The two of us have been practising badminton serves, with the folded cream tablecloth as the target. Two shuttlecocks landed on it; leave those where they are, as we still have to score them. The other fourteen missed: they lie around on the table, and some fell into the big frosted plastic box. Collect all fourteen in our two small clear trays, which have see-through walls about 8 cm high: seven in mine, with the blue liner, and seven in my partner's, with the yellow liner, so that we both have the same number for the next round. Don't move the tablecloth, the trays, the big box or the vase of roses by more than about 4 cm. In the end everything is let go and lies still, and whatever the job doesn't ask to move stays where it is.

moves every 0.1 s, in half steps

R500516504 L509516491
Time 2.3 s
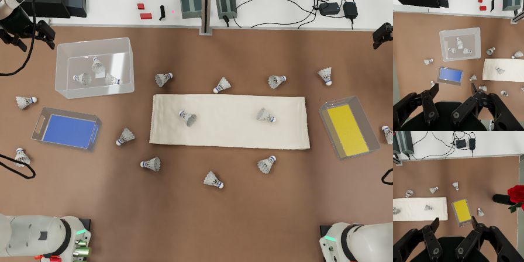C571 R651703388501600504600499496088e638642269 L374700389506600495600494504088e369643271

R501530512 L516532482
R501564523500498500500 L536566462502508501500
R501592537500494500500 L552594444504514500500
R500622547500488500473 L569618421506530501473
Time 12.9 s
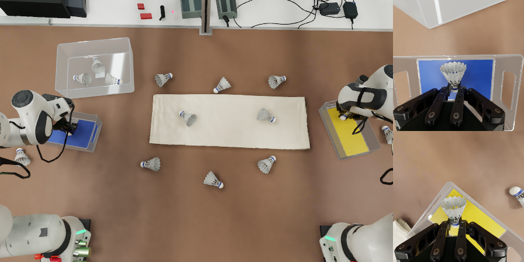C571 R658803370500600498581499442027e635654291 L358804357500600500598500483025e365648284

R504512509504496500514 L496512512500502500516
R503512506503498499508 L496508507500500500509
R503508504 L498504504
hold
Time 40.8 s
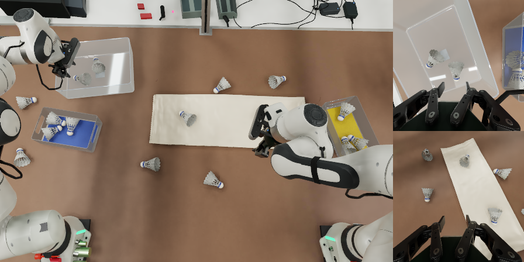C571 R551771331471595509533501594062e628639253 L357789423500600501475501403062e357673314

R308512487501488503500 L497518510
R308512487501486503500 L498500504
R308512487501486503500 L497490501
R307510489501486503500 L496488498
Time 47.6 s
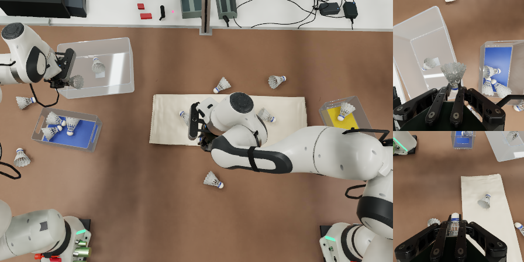C571 R504772335466594500505502600023e604651270 L363773398500600507485507401023e363651289

R725486489503494504490 L534502306508476497490
R722488490505494503490 L532508309508476497490
R719488491505494503490 L528524322510478498490
R718490493505494503490 L525536337510480498490
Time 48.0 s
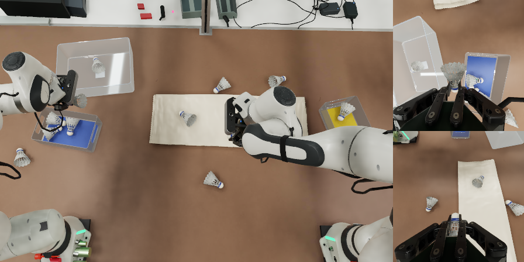C571 R534771339465594500503502600023e617644264 L368776377501599511493511401023e368644274

R718490493505494503490 L519548365507484499490
R718490490504494502490 L515556393504486500490
R712490487501494503490 L509548426503488499490
R707490484501494503490 L507542447503490499490
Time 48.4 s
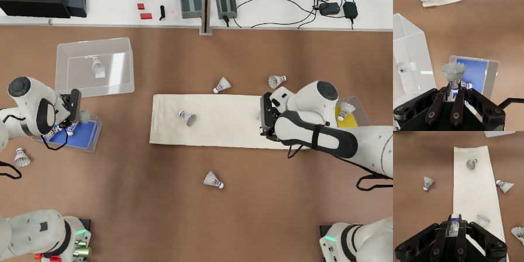C571 R565771344466594501502500600023e627640258 L369784365500599514496514401023e370642269

R702490484500494504490 L505526464501490498490
R698490484500492504490 L508516472501492498490
R697492486501492503490 L508508477498492499490
R693492488503492504490 L508504477498492499490
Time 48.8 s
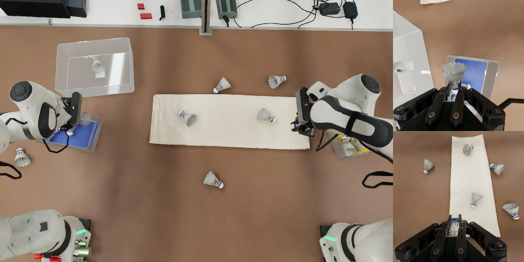C571 R595771348465594500502501600023e635639254 L369786364500599514497514401023e369643270

R689494488503492504490 L508502477498492499490
R686496489501490503490e529498475 L508502477500494500490
R684500490501490503490e523500491 L505502478
R680502497501492503490 L502500483
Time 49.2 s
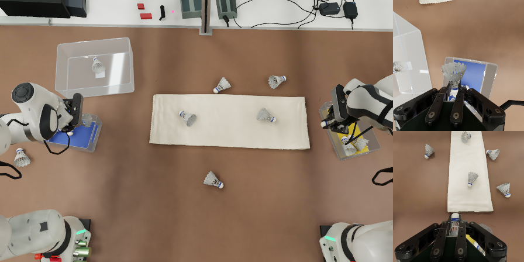C571 R625770349465594500501500600023e640639254 L371787362500599513499513401023e370643269

R676516504501492503490 L498496487
R675532510499492502490 L497492494
R650560511499492502490 L496492498
R626580510497492501490 L497494501
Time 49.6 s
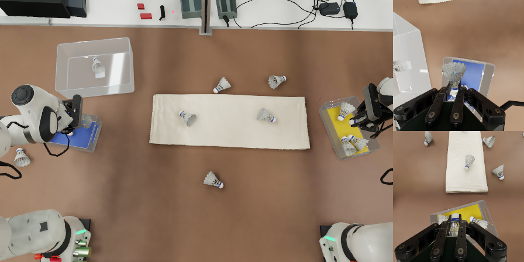C571 R653773352466594501500499600023e643640260 L370786361500599514500514401023e370642268

R574586505496492503490
R534582504498492504490
R507558504500494504490
R496534503503496504490
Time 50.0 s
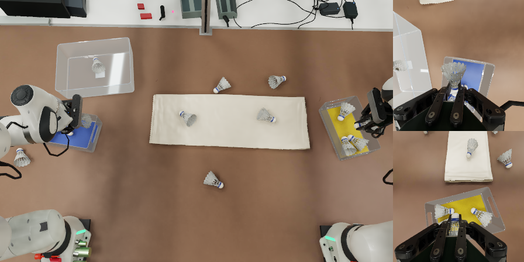C571 R661784352466594497498502600023e642643272 L370786361500599514500514401023e370642267

R493514501504498505490
R491502500507498504490
R489500499507498504490
R488500496507498504490
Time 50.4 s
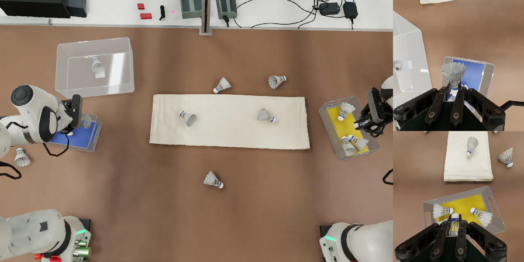C571 R661785353465594497498502600023e642644274 L370786361499599514500514401023e370642267

R491500495505498503490
R493502492
R496502491
R497500492
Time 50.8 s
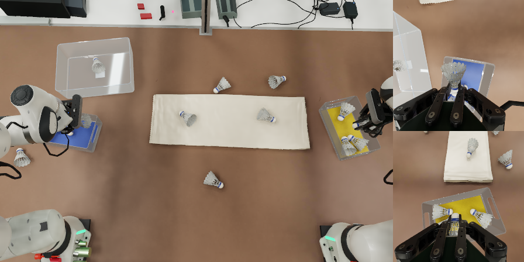C571 R660786353465593498497501600023e642644274 L370786361500599514500514401023e370642267

R497496494
R497494496
R498494499
R500496500
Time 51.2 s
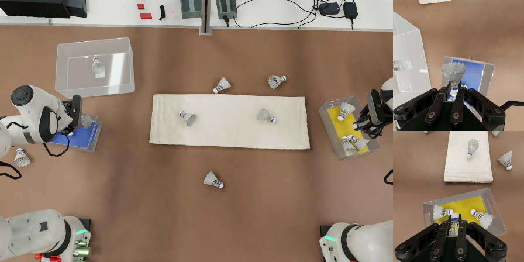C571 R660785352464593499497500600023e642644272 L370786361500599514500514401023e370642267

hold
hold
hold
hold
hold
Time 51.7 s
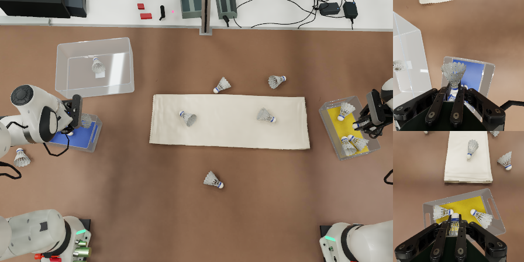C571 R660785352464593499497499600023e643644272 L370786361500599514500514401023e370642268

hold
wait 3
R500518500 L501522498
R498536499 L503542499
R497556501 L503570499
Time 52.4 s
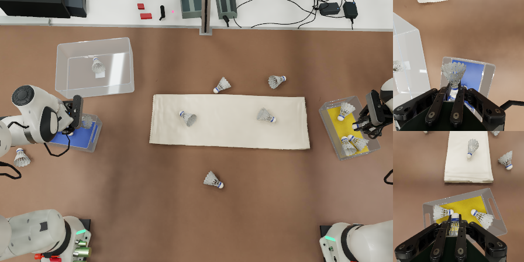C571 R659786352464593499497500600023e642644273 L371788361500599513499513401023e369643270

R499572502 L503592504
R501574503 L501594503
R504568505 L501586503
R505554507 L502566505
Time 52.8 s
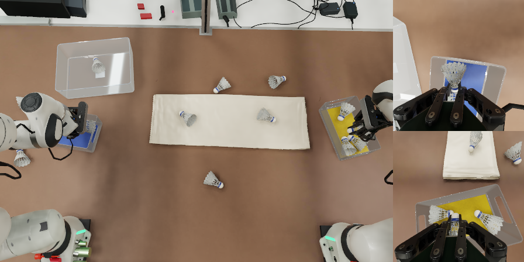C571 R659796351464593499497500600023e642647279 L370801360500599513498513401023e366647281

R506542510 L504548509
R506526514 L506526510
R505514516 L507512508
R504508518 L508502506
